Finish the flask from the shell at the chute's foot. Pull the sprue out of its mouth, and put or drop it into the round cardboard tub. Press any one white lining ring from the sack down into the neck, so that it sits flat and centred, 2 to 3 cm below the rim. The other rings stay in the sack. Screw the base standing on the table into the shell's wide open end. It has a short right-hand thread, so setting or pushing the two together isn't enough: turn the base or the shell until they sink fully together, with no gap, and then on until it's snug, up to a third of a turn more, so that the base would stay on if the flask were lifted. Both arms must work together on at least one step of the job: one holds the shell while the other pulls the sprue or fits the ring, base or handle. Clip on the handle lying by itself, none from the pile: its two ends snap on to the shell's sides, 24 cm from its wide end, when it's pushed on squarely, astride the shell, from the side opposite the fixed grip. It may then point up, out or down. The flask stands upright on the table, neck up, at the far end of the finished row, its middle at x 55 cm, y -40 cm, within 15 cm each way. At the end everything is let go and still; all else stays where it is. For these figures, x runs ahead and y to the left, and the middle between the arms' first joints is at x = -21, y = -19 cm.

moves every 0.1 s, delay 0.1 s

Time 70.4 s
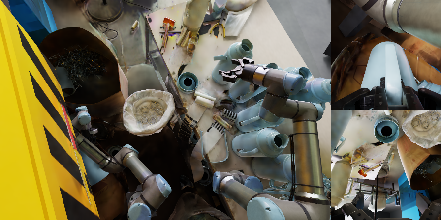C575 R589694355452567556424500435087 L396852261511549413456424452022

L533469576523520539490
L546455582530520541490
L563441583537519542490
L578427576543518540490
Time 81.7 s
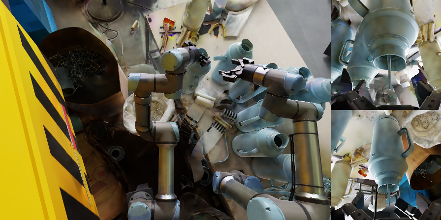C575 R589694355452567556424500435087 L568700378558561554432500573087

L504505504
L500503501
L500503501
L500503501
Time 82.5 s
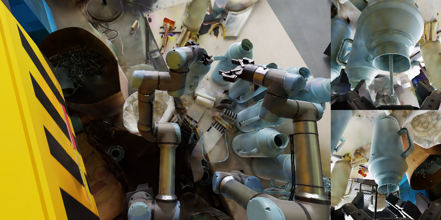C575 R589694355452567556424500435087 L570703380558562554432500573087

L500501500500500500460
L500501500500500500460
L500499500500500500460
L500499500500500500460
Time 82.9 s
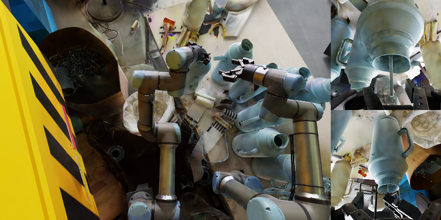C575 R589694355452567556424500435087 L570703380558562553432500573049

L500499500500500500460
L500499499500500500468
L500499499500500500485
L500499499500500500493
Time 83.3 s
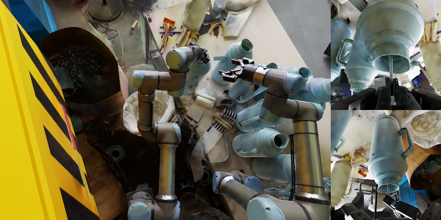C575 R589694355452567556424500435087 L570703380558562553432500573006

L500499500500500500494
L500499500500500500494
R495503508501498501500
R483512527503495503500
R466525549507491506500
R452538560509488509500
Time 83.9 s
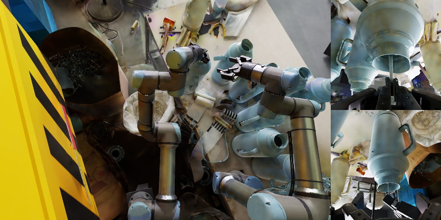C575 R586697361448564556427500432087 L570703380558562553432500573006

R447545557509487510500
R451545544507488508500
R465533526505492505500
R483516511502496503500
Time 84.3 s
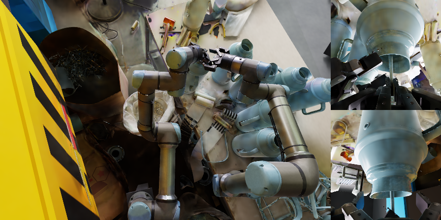C575 R568712379433552553438500422087 L570703380558562553432500573006

R496504502
R500500500
hold
hold
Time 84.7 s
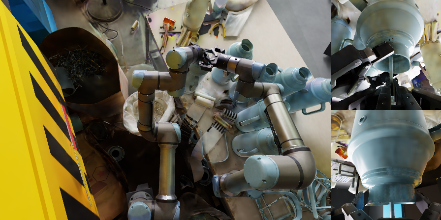C575 R565714381431550552439500420087 L570703380558562553432500573006

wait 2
R500500500500500500460
R499500500500500500460
R499500500500500500460
R500501501500500500460
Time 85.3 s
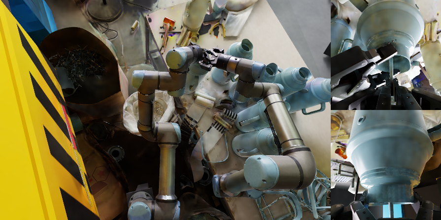C575 R565714381431550552439500420073 L570703380558562553432500573006

R500501501500500500460
R500501501500500500460
hold
L500487501
L500458502
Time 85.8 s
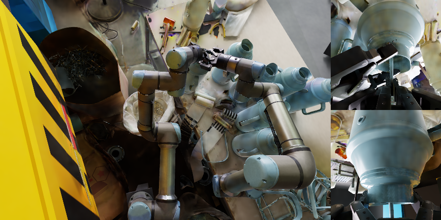C575 R565714381431550552439500420073 L570703380558562553432500573006

L500432500
L500437498
L500467498
L500492500
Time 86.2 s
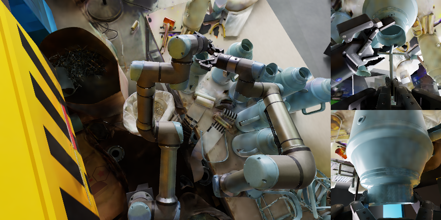C575 R565714381431550552439500420073 L570683380558562553432500573006

hold
hold
hold
hold
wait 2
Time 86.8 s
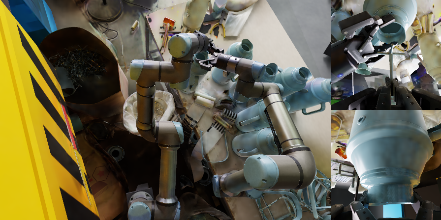C575 R565714381431550552439500420073 L571682380558562553432500573006

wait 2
L491507507499497500494
L464525526496489501494
L423552551491477502494
L380578570487465503494
L412557548491474502494
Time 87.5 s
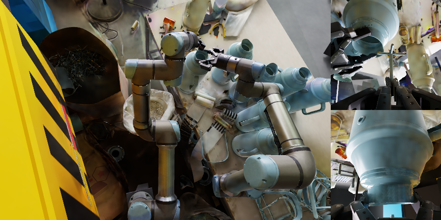C575 R565714381431550552439500420073 L553694392546567559420504559006

L391567547491469501494
L357583546490460501494
L374574538491466501494
L367574524492464501494
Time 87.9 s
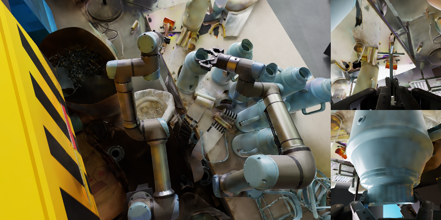C575 R565714381431550552439500420073 L507722409517575563402508517006

L345583513492458502494
L364573510493463501494
L374566494495466502494
L368569483496464502494
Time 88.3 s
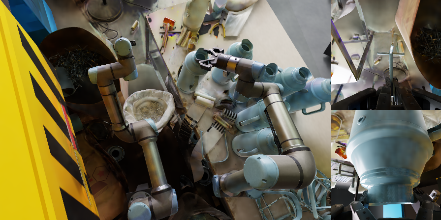C575 R565714381431550552439500420073 L460748413488581558404506472006

L386559484496469502494
L410546479498475502494
L424539478499478502494
L424538476499478502494
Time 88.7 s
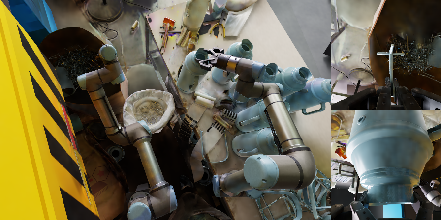C575 R565714381431550552439500420073 L421769406466582546421502438006

L467516489499491501494
L491504497
L498501500
hold
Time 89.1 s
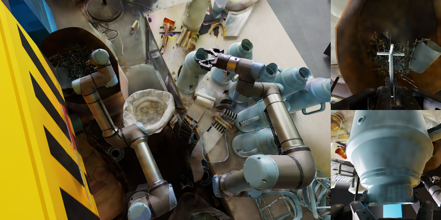C575 R565714381431550552439500420073 L408775402459582540430500429006

hold
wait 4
R500500500500500500515 L500499500500500500540
R500500500500500500515 L500499500500500500540
R500500500500500500515 L500499500500500500540
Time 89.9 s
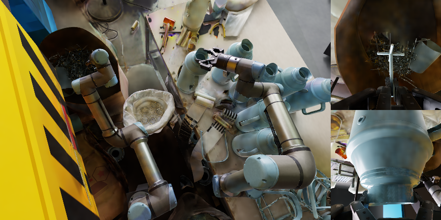C575 R565714381431550552439500420075 L407776402459582540430500429013

R500500499500500500510 L500500500500500500540
L500500500500500500540
L500500500500500500540
L500500500500500500527
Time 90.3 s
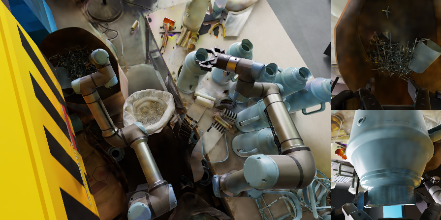C575 R565715381431550552439499421087 L407775402459582540430500429067

L500500500500500500514
hold
hold
hold
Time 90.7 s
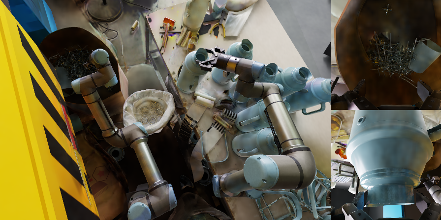C575 R565714381431550552439500421087 L407775402459582540430500429087

hold
hold
R500496500501500498500
R501487498504500493500
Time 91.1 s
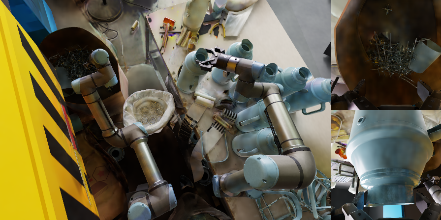C575 R565714381431550552439500421087 L407775402459582540430500429087

R503473495509500485500
R506459489513500478500
R510446483515500472500
R515436474516500468500
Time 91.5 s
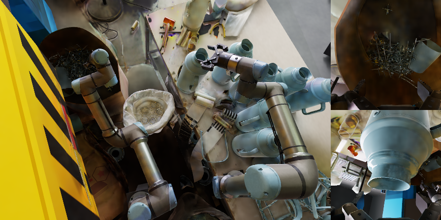C575 R567704378442556559441521422087 L407775402459582540430500429087

R520429466517500466500
R525426458516500465500
R528425452514500466500
R530429450512501468500
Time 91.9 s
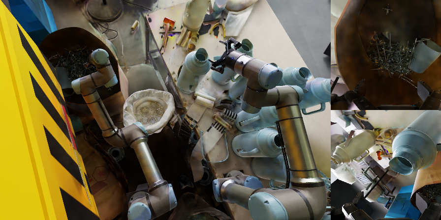C575 R575679365468562572459559431087 L407775402459582540430500429087

R528439452509501473500
R524453460507501479500
R515470474504500487500
R507486489502500494500
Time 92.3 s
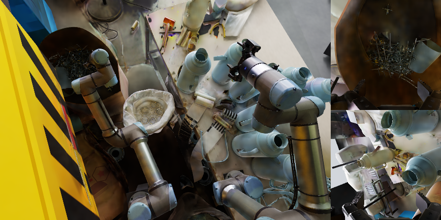C575 R585658349489560579480577439087 L407775402459582540430500429087

R501496498
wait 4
R497504502499499499500
R490514508497496497500
R480531515495491493500
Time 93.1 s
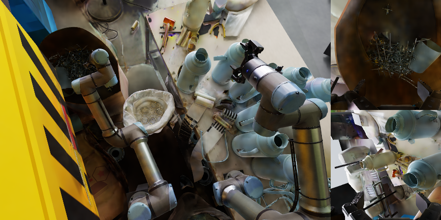C575 R585657348491560579484578439087 L407775402459582540430500429087

R468549522493486489500
R457566526490482485500
R447583527488478482500
R440596525487474481500
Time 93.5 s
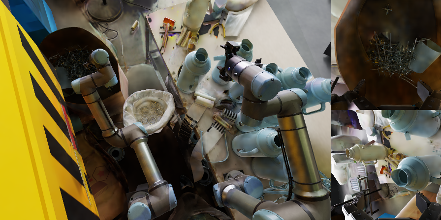C575 R573675356487569571507572431087 L407775402459582540430500429087

R434608519487470480500
R429620511486467479500
R426628500486465478500
R427633489485463479500
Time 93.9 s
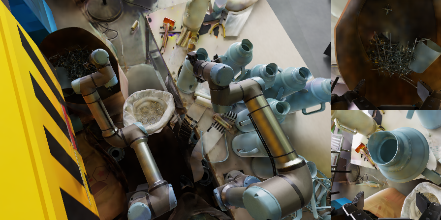C575 R548715361483584552551553432087 L407775402459582540430500429087

R430636478485461480500
R435636467485461482500
R441631459486462484500
R450625452487464485500
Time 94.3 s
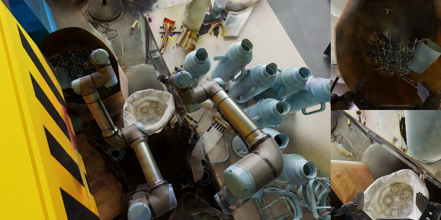C575 R523765352486595528589524460087 L407775402459582540430500429087

R460616448487466487500
R468604447488469489500
R476589451489473491500
R483573457491478493500
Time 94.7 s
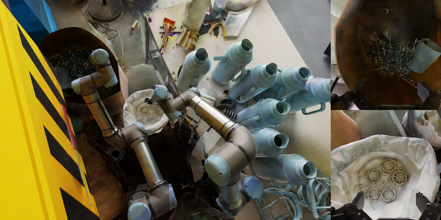C575 R509806334495600508600505499087 L407775402459582540430500429087

R489554467493483495500
R494533479496490497500
R498515490498496499500
R500504498
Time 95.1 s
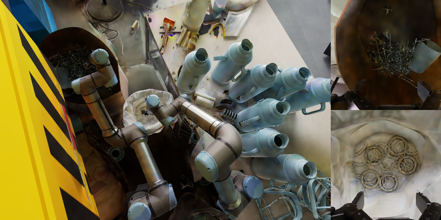C575 R505824323500600500598500518087 L407775402459582540430500429087

hold
hold
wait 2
R500501499500500500460
R500500499500500500460
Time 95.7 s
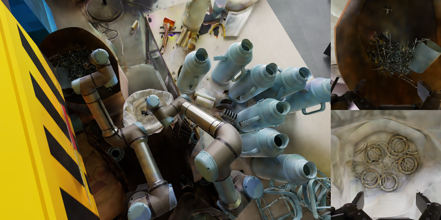C575 R505824322500600500598500518087 L407775402459582540430500429087

R500500499500500500460
R500500500500500500460
R500500500500500500465
R500500500500500500476
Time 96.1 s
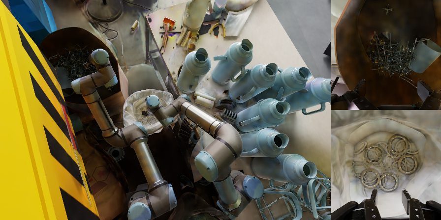C575 R505824322500600500598500518037 L407775402459582540430500429087

R500500500500500500490
hold
hold
R499502501500498500500
R496507506500493500500
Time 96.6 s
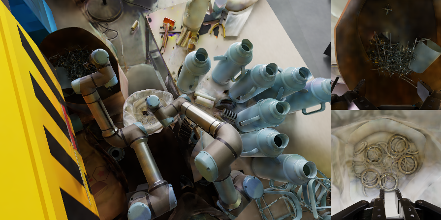C575 R505824322500600500598500519020 L407775402459582540430500429087

R491515512500487500500
R486522518500480500500
R484529521500476500500
R482534523500472500500
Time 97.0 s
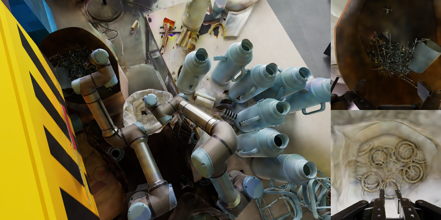C575 R501830327500600500593500536020 L407775402459582540430500429087

R482538524500470500500
R483540523500469500500
R485540521500470500500
R487537518500473500500
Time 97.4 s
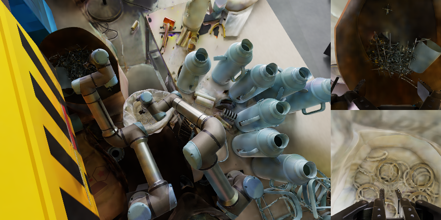C575 R495844335500600500573500568020 L407775402459582540430500429087

R489532515500476500500
R492526511500482500500
R496517507500489500500
R499507503500495500500
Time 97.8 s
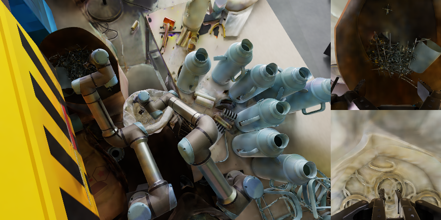C575 R491855340500600500551500586020 L407775402459582540430500429087

R500501502
hold
hold
hold
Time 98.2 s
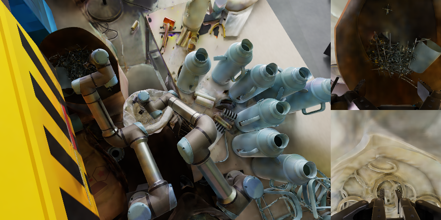C575 R491856340500600500549500587020 L407775402459582540430500429087

hold
R500505500
R500514500
R500518500
R499511500
R500503500
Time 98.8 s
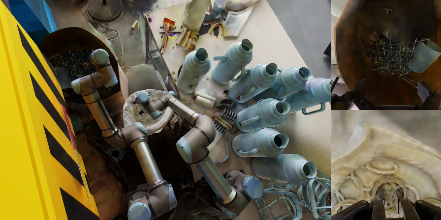C575 R491860340500600499549500587020 L407775402459582540430500429087

hold
hold
hold
R500500500500500500524
R500500500500500500524
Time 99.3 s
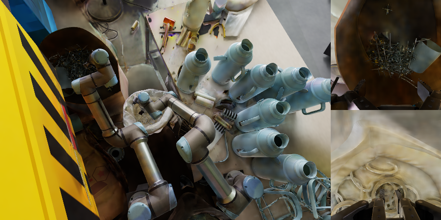C575 R491861340500600500549500587020 L407775402459582540430500429087

R500500499500500500523
R500500499500500500516
R500500500500500500516
R500500500500500500516
R500500500500500500516
R500500500500500500496
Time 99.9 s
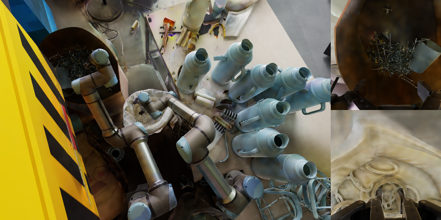C575 R491861340500600500549500587028 L407775402459582540430500429087

hold
hold
hold
hold
